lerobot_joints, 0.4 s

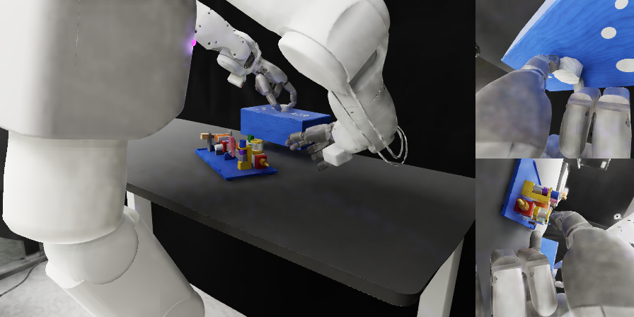R joints 34 -56 35 74 -73 27 25, 371 -197 91, -35 87 -35, -85 -14 50, 24, tips -41 -83 195, -38 -113 194, -19 -80 97, 0 -82 92, 20 -87 81. L joints 100 -5 -51 52 -46 -6 1, 586 -26 135, -5 -33 -94, 99 -13 -1, 30, tips -43 81 196, -42 120 197, -17 78 100, 1 80 93, 21 82 84. Camera -416 -699 347, 73 62 -30, 65 -76 0
{"right_j1.pos": 34.5, "right_j2.pos": -56.0, "right_j3.pos": 35.4, "right_j4.pos": 74.0, "right_j5.pos": -73.4, "right_j6.pos": 26.9, "right_j7.pos": 24.7, "right_grip.pos": 26, "right_thumb_x.pos": -41.2, "right_thumb_y.pos": -82.5, "right_thumb_z.pos": 194.6, "right_index_x.pos": -37.8, "right_index_y.pos": -112.8, "right_index_z.pos": 194.1, "right_middle_x.pos": -19.2, "right_middle_y.pos": -79.8, "right_middle_z.pos": 96.6, "right_ring_x.pos": 0.3, "right_ring_y.pos": -82.0, "right_ring_z.pos": 92.4, "right_little_x.pos": 20.0, "right_little_y.pos": -87.4, "right_little_z.pos": 80.9, "left_j1.pos": 100.2, "left_j2.pos": -4.7, "left_j3.pos": -51.1, "left_j4.pos": 51.6, "left_j5.pos": -46.2, "left_j6.pos": -6.1, "left_j7.pos": 1.4, "left_grip.pos": 31, "left_thumb_x.pos": -43.5, "left_thumb_y.pos": 81.3, "left_thumb_z.pos": 195.9, "left_index_x.pos": -41.8, "left_index_y.pos": 119.8, "left_index_z.pos": 197.2, "left_middle_x.pos": -16.6, "left_middle_y.pos": 78.2, "left_middle_z.pos": 100.3, "left_ring_x.pos": 1.2, "left_ring_y.pos": 79.6, "left_ring_z.pos": 93.0, "left_little_x.pos": 20.8, "left_little_y.pos": 82.4, "left_little_z.pos": 84.1}

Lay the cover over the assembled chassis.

{"right_j1.pos": 34.5, "right_j2.pos": -56.0, "right_j3.pos": 35.4, "right_j4.pos": 74.0, "right_j5.pos": -73.4, "right_j6.pos": 26.9, "right_j7.pos": 24.7, "right_grip.pos": 28, "right_thumb_x.pos": -40.9, "right_thumb_y.pos": -83.3, "right_thumb_z.pos": 194.3, "right_index_x.pos": -37.5, "right_index_y.pos": -111.9, "right_index_z.pos": 193.8, "right_middle_x.pos": -19.2, "right_middle_y.pos": -79.9, "right_middle_z.pos": 96.5, "right_ring_x.pos": 0.2, "right_ring_y.pos": -82.0, "right_ring_z.pos": 92.4, "right_little_x.pos": 20.0, "right_little_y.pos": -87.5, "right_little_z.pos": 80.9, "left_j1.pos": 103.9, "left_j2.pos": -6.4, "left_j3.pos": -51.0, "left_j4.pos": 57.1, "left_j5.pos": -46.4, "left_j6.pos": -7.0, "left_j7.pos": 0.0, "left_grip.pos": 0, "left_thumb_x.pos": -43.4, "left_thumb_y.pos": 81.3, "left_thumb_z.pos": 195.9, "left_index_x.pos": -41.7, "left_index_y.pos": 119.7, "left_index_z.pos": 197.2, "left_middle_x.pos": -16.6, "left_middle_y.pos": 78.2, "left_middle_z.pos": 100.3, "left_ring_x.pos": 1.2, "left_ring_y.pos": 79.7, "left_ring_z.pos": 92.9, "left_little_x.pos": 20.8, "left_little_y.pos": 82.4, "left_little_z.pos": 84.1}
